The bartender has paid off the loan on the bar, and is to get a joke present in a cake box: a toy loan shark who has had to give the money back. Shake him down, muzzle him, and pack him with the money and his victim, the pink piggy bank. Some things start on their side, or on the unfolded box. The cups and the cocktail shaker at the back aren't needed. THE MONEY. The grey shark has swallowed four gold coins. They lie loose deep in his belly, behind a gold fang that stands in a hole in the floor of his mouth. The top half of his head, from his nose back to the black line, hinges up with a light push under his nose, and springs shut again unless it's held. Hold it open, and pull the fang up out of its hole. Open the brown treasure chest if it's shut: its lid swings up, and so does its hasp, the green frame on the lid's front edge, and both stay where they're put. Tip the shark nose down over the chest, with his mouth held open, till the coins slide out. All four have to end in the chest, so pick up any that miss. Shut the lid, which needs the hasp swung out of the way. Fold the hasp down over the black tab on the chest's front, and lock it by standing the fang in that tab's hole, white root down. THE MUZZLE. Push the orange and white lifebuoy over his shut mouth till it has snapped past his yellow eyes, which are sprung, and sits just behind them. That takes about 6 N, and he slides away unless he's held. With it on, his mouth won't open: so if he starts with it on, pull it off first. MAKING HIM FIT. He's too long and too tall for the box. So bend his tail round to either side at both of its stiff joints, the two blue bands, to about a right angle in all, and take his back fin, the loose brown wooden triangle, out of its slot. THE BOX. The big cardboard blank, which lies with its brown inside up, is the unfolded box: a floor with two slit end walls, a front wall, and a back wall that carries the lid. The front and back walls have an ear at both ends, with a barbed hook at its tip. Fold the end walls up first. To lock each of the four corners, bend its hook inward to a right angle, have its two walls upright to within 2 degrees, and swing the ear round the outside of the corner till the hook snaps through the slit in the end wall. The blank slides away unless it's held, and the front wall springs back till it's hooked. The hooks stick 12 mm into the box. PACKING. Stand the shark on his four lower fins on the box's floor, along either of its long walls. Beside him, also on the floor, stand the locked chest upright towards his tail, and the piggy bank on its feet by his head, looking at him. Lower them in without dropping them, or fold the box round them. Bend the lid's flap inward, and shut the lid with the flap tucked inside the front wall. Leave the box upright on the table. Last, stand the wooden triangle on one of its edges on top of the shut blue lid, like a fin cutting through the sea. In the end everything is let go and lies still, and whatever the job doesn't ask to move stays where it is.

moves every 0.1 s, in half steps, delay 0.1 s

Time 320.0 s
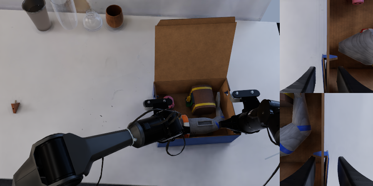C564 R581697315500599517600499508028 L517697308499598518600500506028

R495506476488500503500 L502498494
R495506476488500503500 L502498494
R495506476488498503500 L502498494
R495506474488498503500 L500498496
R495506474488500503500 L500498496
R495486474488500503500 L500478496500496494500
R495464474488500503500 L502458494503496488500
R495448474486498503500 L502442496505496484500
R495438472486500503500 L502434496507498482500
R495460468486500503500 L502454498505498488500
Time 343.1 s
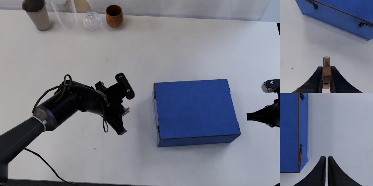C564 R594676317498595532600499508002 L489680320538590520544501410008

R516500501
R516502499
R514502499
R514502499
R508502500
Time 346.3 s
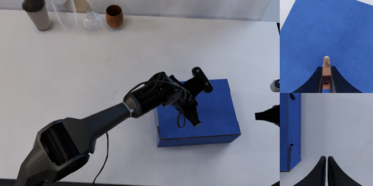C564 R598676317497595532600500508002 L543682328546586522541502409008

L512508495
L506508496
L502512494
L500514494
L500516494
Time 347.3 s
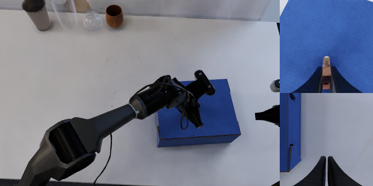C564 R598676317497595532600500508002 L545687328545586522541502409008

L500504494
L502504494
L502502494
L500502494
L500502494
L502502494
L502502494
L500502494
L500502494
L500502494
L500502494
L500502494
L502500494
L500500496
L500500496
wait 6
L500500498500502500530
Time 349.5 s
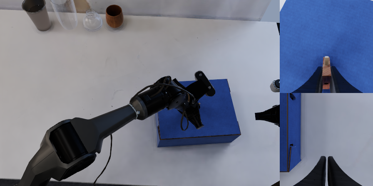C564 R598676317497595532600500508002 L545687328545587522541502409008

L500500498500502500531
L500498498500500500519
L500496500
L500494502
L500494502
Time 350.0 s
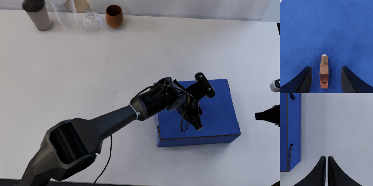C564 R598676317497595532600500508002 L545688327545587521541502409037

L500494504
L500494504
L500494504
L484466497
L467436487
L449404480
L435386477
L451420484
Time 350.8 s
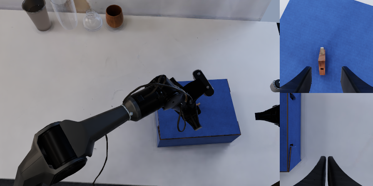C564 R598676317497595532600500508002 L540675323546586522540502408037

L470460495
L484492501
L488502505
L490502504
L490500504
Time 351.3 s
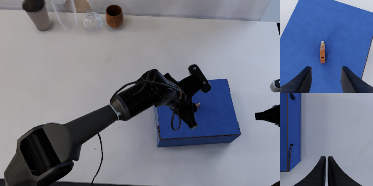C564 R598676317497595532600500508002 L537670322546586522540502408037

L492500504
L492500504
L492498504
L492498504
L492498504
L492498504
L492498504
L494498504
L496498504
L498496502
L500496502
hold
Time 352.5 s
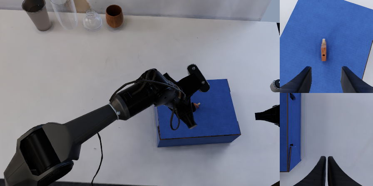C564 R598676317497595532600500508002 L536670323545587521541501409037

L500496502
L500496502
L500496500
L500496500
hold
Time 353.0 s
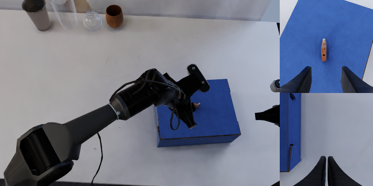C564 R598676317497595532600500508002 L536670323545587521541502409037

L500496502
L500496502
L500496500
L500496500
L500496500
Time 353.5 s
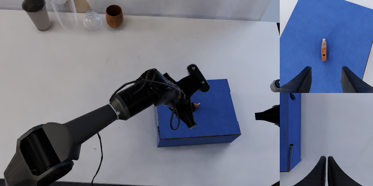C564 R598676317497595532600500508002 L536670323545587521541502409037

done
